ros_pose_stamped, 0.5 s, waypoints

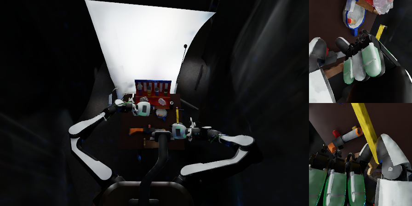R 330 -190 78, -11 2 -99, -6 -100 -1, 10, tips 48 89 64, 47 55 69, 21 76 6, 35 74 -11, 48 72 -25. L 466 50 92, -8 -6 -100, 6 -100 6, 19, tips 31 -93 72, 31 -47 74, 20 -73 13, 36 -71 1, 49 -73 -16. Camera -101 -20 1123, 54 0 -84, 0 -100 1
right_pose: {position: {x: 0.3296, y: -0.1897, z: 0.0781}, orientation: {x: -0.998, y: 0.031, z: 0.054, w: 0.008}}
right_gripper: {position: 0.0098}
right_thumb: {thumb_x: 0.0475, thumb_y: 0.0889, thumb_z: 0.0644}
right_index: {index_x: 0.0467, index_y: 0.0546, index_z: 0.0691}
right_middle: {middle_x: 0.0215, middle_y: 0.0760, middle_z: 0.0056}
right_ring: {ring_x: 0.0346, ring_y: 0.0735, ring_z: -0.0105}
right_little: {little_x: 0.0481, little_y: 0.0725, little_z: -0.0250}
left_pose: {position: {x: 0.4660, y: 0.0503, z: 0.0918}, orientation: {x: 0.998, y: 0.028, z: -0.040, w: 0.029}}
left_gripper: {position: 0.0195}
left_thumb: {thumb_x: 0.0312, thumb_y: -0.0926, thumb_z: 0.0717}
left_index: {index_x: 0.0314, index_y: -0.0466, index_z: 0.0741}
left_middle: {middle_x: 0.0199, middle_y: -0.0730, middle_z: 0.0134}
left_ring: {ring_x: 0.0358, ring_y: -0.0715, ring_z: 0.0013}
left_little: {little_x: 0.0489, little_y: -0.0729, little_z: -0.0158}

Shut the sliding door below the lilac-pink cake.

right_pose: {position: {x: 0.3433, y: -0.2160, z: 0.0611}, orientation: {x: -0.998, y: 0.031, z: 0.060, w: 0.005}}
right_gripper: {position: 0.0000}
right_thumb: {thumb_x: 0.0477, thumb_y: 0.0890, thumb_z: 0.0643}
right_index: {index_x: 0.0467, index_y: 0.0545, index_z: 0.0692}
left_pose: {position: {x: 0.4886, y: 0.0336, z: 0.0800}, orientation: {x: 0.993, y: -0.012, z: 0.112, w: 0.024}}
left_gripper: {position: 0.0079}
left_thumb: {thumb_x: 0.0313, thumb_y: -0.0888, thumb_z: 0.0705}
left_index: {index_x: 0.0311, index_y: -0.0504, index_z: 0.0727}
